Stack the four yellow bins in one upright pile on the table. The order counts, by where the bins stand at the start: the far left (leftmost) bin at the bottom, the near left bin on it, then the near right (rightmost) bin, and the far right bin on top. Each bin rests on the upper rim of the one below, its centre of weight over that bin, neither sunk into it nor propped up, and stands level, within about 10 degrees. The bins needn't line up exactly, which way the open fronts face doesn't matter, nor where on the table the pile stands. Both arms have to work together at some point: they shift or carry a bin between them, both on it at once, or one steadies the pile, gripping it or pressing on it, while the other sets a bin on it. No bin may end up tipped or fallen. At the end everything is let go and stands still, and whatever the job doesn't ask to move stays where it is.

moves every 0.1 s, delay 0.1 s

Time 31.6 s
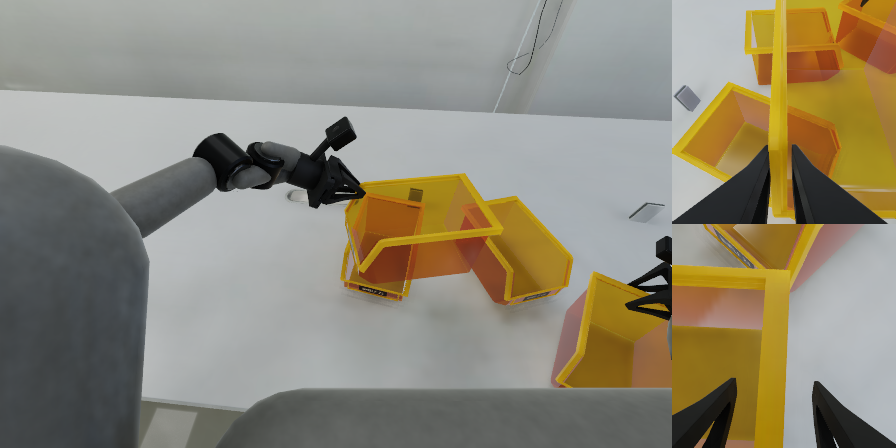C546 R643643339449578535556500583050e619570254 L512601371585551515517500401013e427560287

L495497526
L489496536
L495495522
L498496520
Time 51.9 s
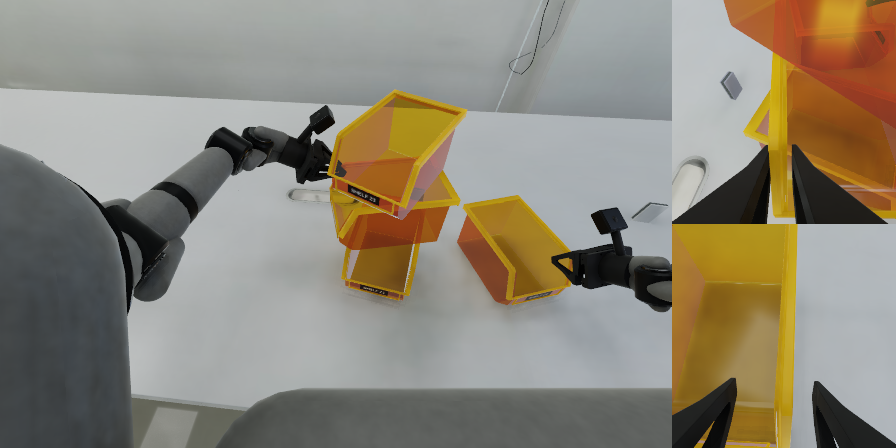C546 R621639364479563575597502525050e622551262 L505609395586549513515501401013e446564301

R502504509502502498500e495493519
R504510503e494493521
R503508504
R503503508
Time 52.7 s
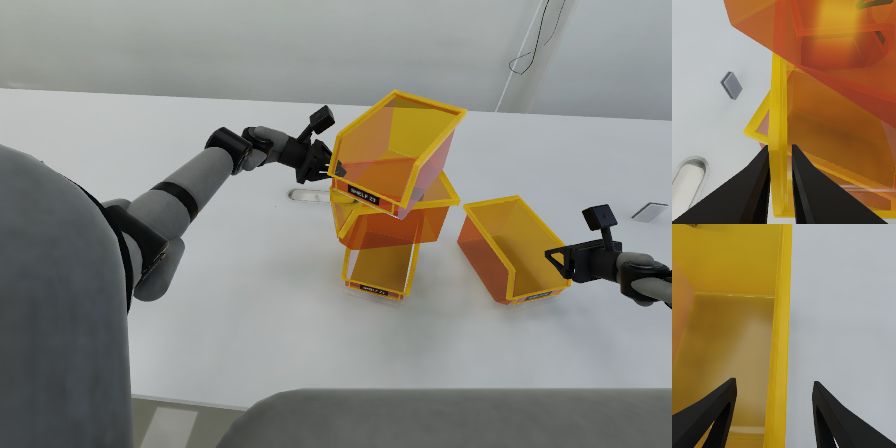C546 R621642367481562576597500524050e618548273 L505609395586549514515501401013e446564301

R501500502e498499505
R501500502
R501500502
R499497504
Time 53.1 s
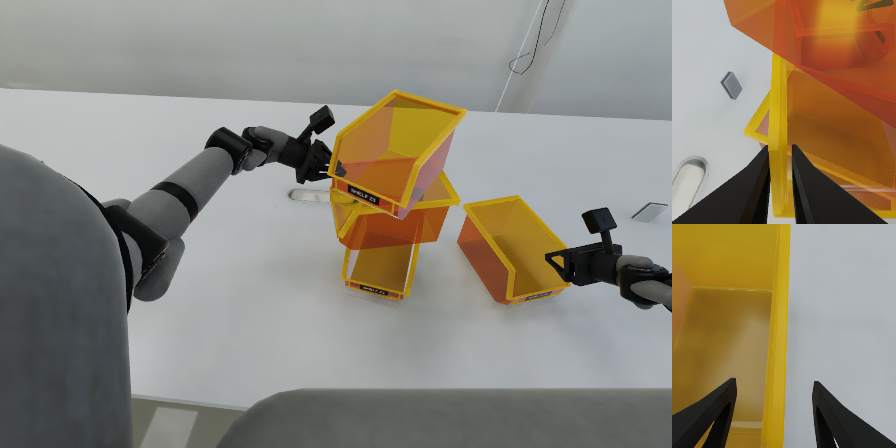C546 R621644366481562576597500524050e618547274 L505609395586549514515501401013e446564301

R500499503
R500499502
hold
hold
hold
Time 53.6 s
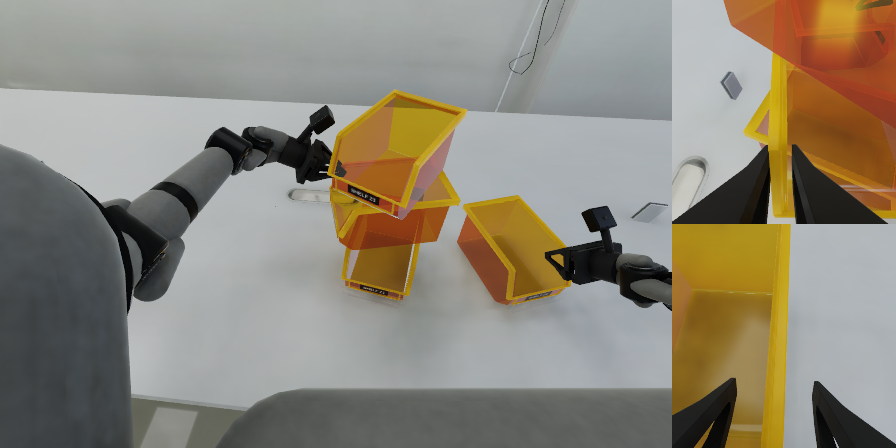C546 R621643367481562576597500524050e618547274 L505609395586549514515501401013e446564301

hold
hold
R500502500500500500460
R500502500500500500460
R500502500500500500465
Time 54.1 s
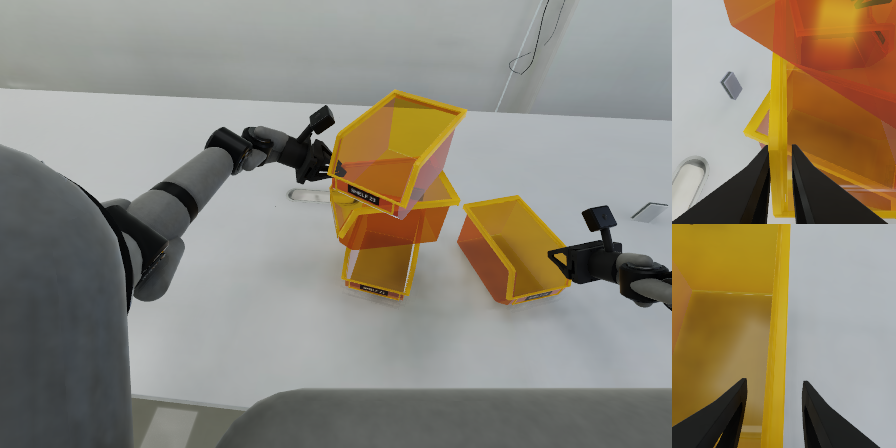C546 R621643367481562577597500524015e618547274 L505609395586549514515501401013e446564301

R500502500500500500486
R500502500500500500488
R500502500500500500488
R500502500500500500488
R499494503
R498485506
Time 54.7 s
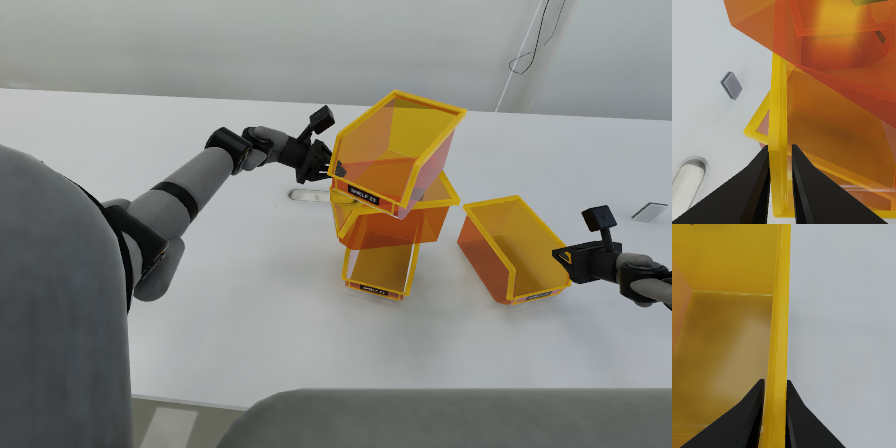C546 R621642367481562576597500524013e618545274 L505609395586549514515501401013e446564301

R495468513
R496457516501499500490
R495446522502498499490e499466500
R494442524502497499490e498466500
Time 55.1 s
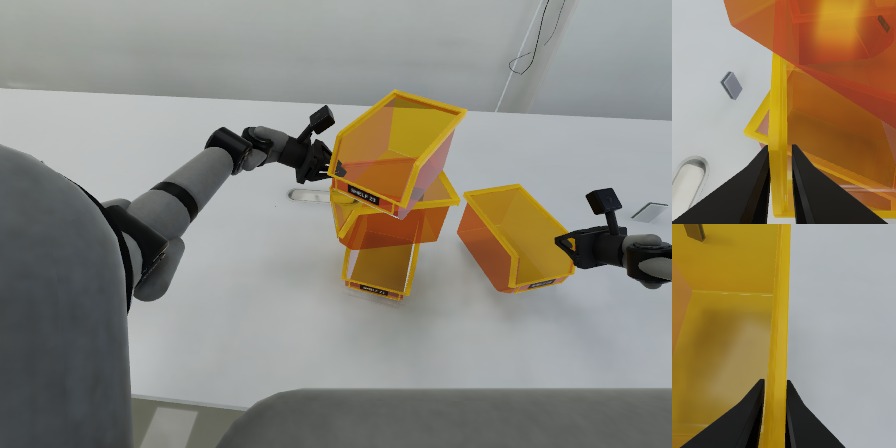C546 R619629371480563575597501524013e618537274 L505609395586549514515501401013e446564301

R490441525502495500490
R490444522502493500490
R488445520501492501490
R488447519500492501490
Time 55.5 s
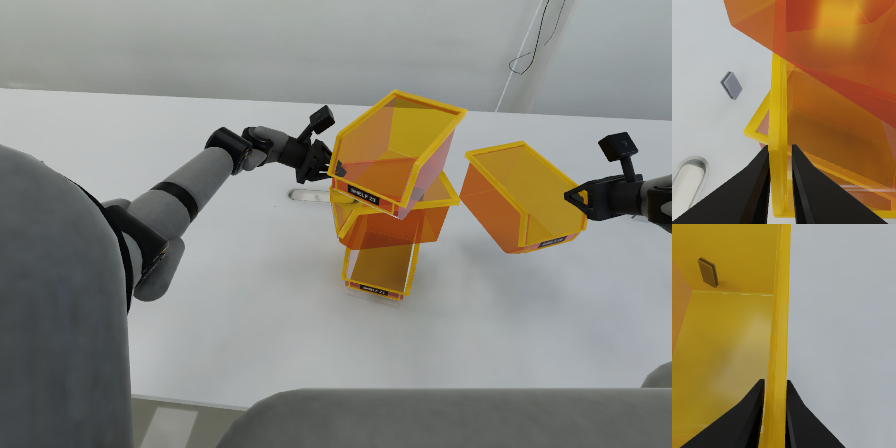C546 R617607380477562575595499530013e617525274 L505609395586549514515501401013e446564301

R487446520500491501490
R490445521500492501490e495485500
R489442523501491501490e494488501
R488441522502490501490
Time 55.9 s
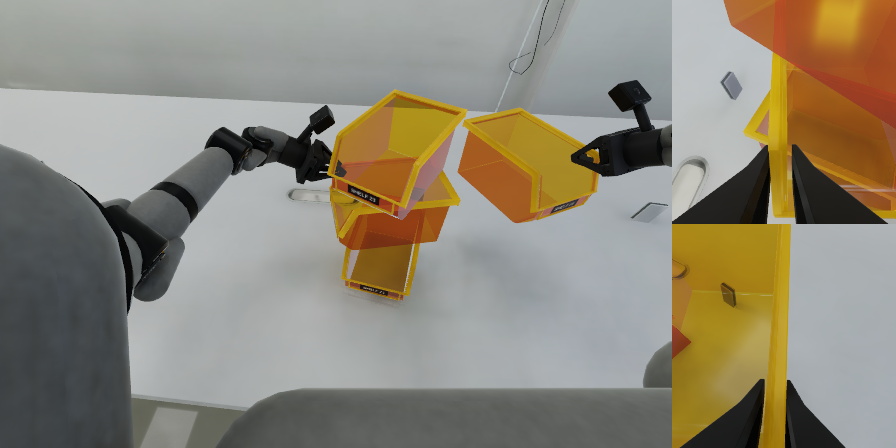C546 R613586388468562572591500540013e613517276 L505609395586549514515501401013e446564301

R492447519500492500490
R489447519500492500490
R487443520501492500490
R487443519501492501490
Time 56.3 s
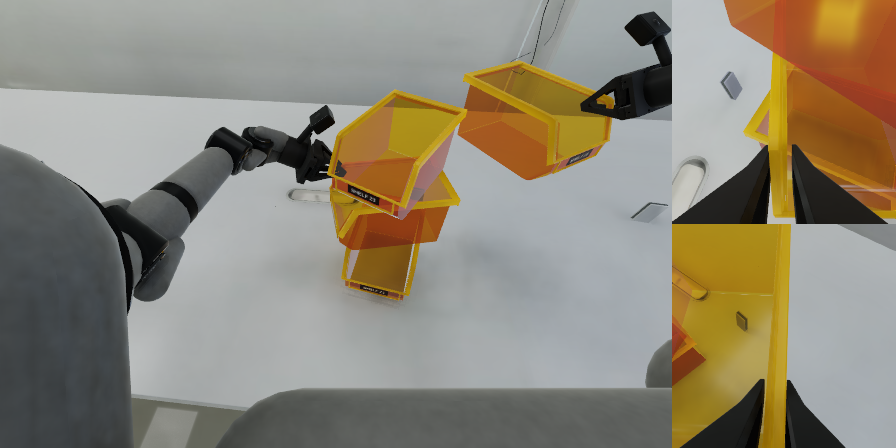C546 R612566396462562569588499548013e609511279 L505609395586549514515501401013e446564301

R486449515500492501490e486495513
R484457512499493500490e487499513
R485471507499494500490
R487482503498494501490
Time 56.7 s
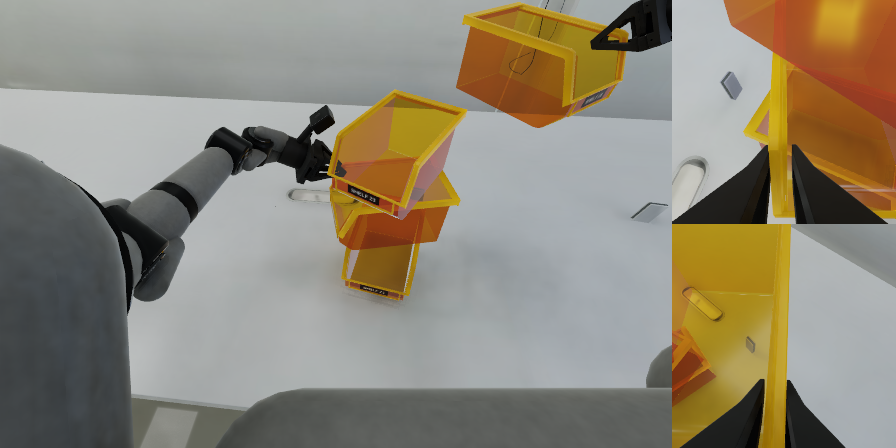C546 R607545402457561567583498555013e603508284 L505609395586549514515501401013e446564301

R491493500498496501490
R493498500
R495501499
R495501499
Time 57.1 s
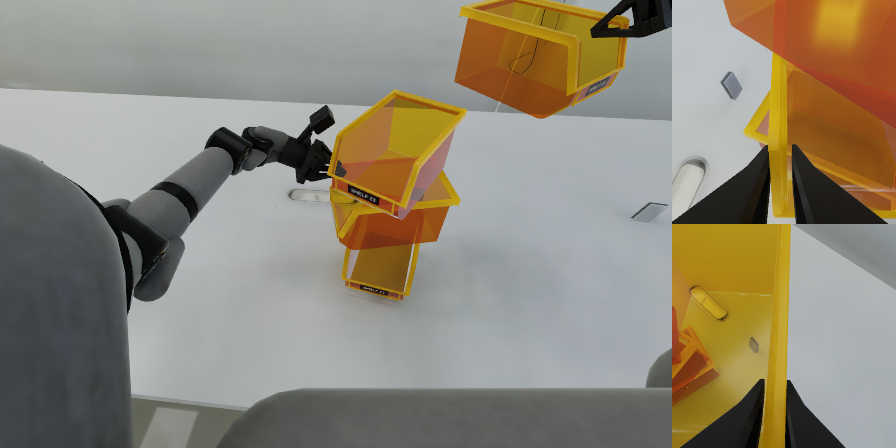C546 R606544402456562565582499557013e601507285 L505609395586549514515501401013e446564301

R495501499
R495500499
R496501499
R497501499
R498501499
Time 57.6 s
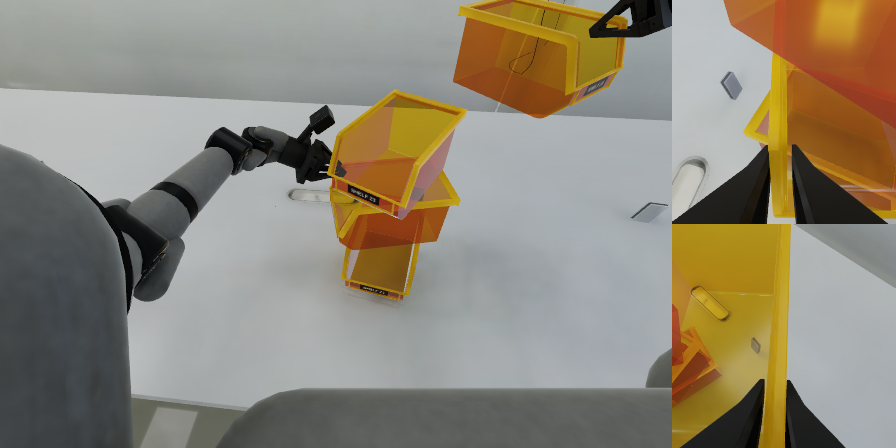C546 R605544402455562564582499558013e601507285 L505609395586549514515501401013e446564301

hold
hold
hold
R492494499500497500490
R484487498500495500490
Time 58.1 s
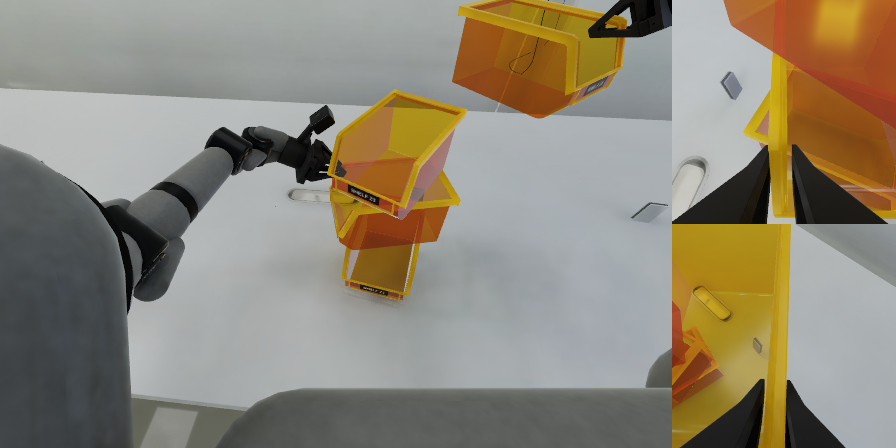C546 R604544402453562563581501559013e601507285 L505609395586549514515501401013e446564301

R473486496501493499490
R466487495501491499490
R474494495501493499490e502500495
R478499495501494499490e504503495
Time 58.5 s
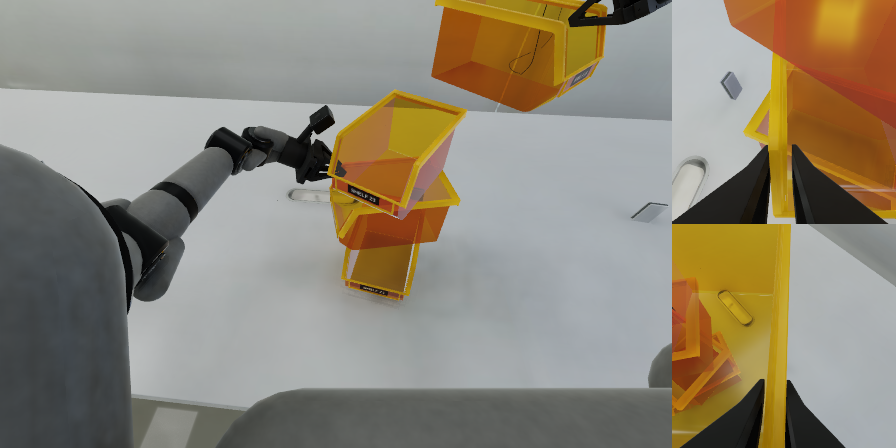C546 R591539400446562557573501568013e600504284 L505609395586549514515501401013e446564301

R475502493500494500490
R474504493500494499490
R472499495501493498490
R471497496502493498490
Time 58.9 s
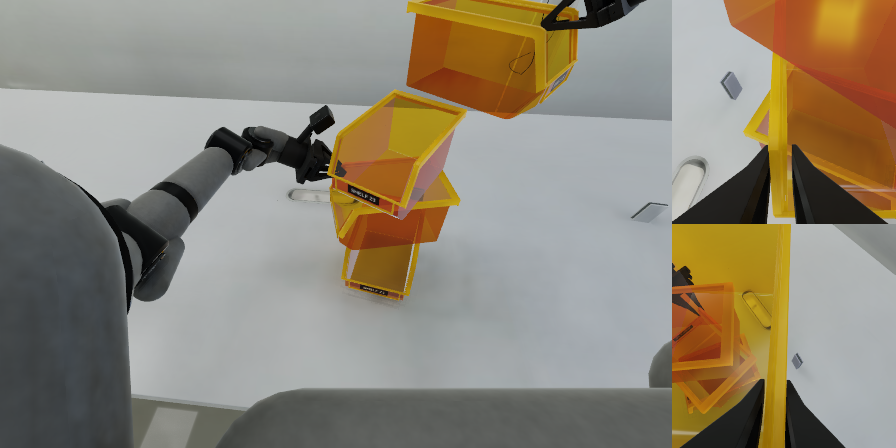C546 R579540397440562550566503575013e601504283 L505609395586549514515501401013e446564301

R472498496502493499490
R469500494502492499490
R469500494502492498490
R469499495502493498490
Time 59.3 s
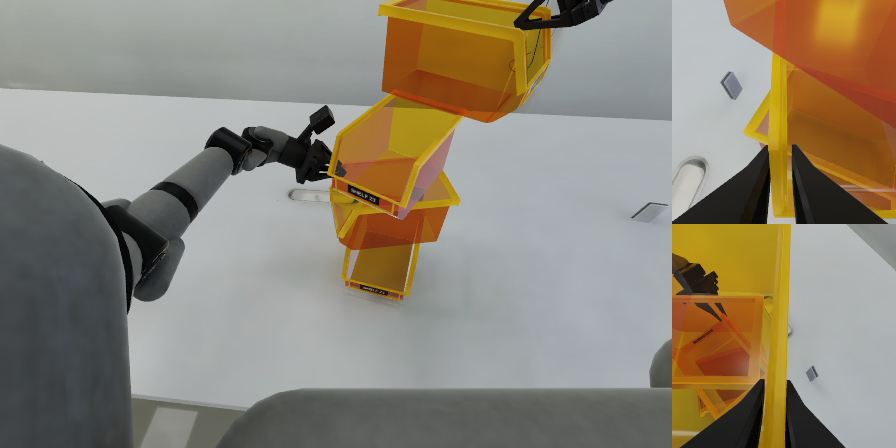C546 R566539394434561544557502582013e600503283 L505609395586549514515501401013e446564301

R469500495502492499490
R470502496502493499490
R480503497501495499490
R485510498501496500490e502509504
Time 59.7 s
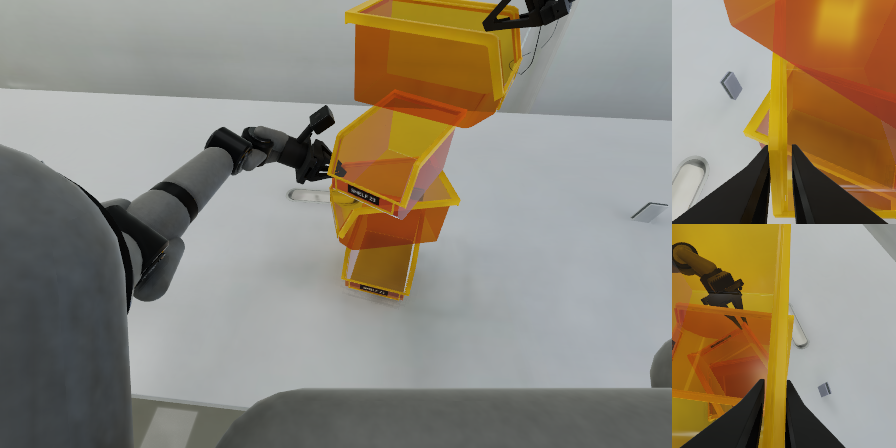C546 R554539391431562537548500588013e598502284 L505609395586549514515501401013e446564301

R488514499501497500490e504512504
R493514500
R502516503
R503514504502501499490
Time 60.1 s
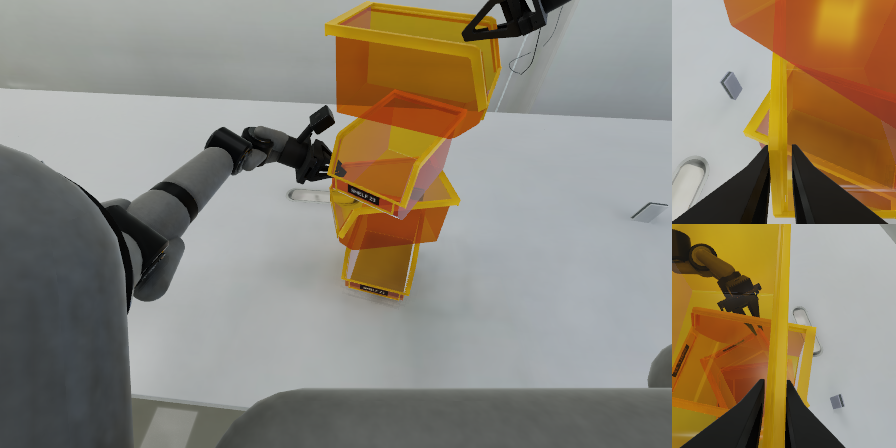C546 R548543389428561532543503590013e598504285 L505609395586549514515501401013e446564301

R503512506503502499490
R504510506503502499490
R505509507503503499490
R506508507503503499490
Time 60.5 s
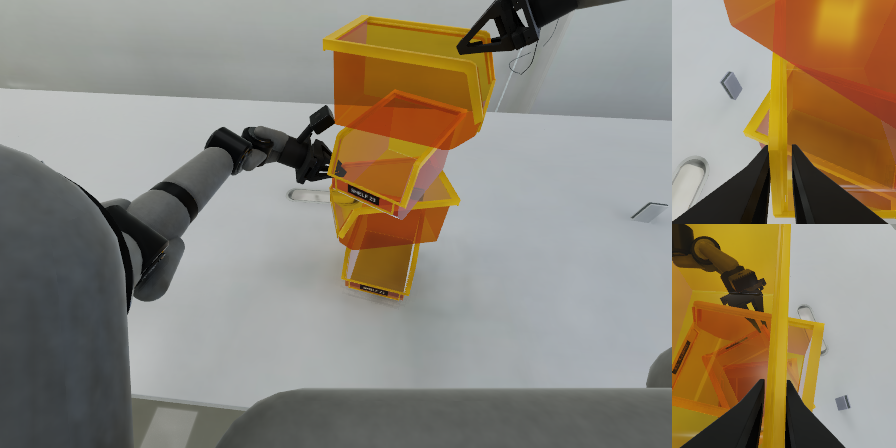C546 R548546389427561531542503591013e599505285 L505609395586549514515501401013e446564301

R505509507503503499490
R505510507503503498490
R506507507503503498490
R506506507503503498490
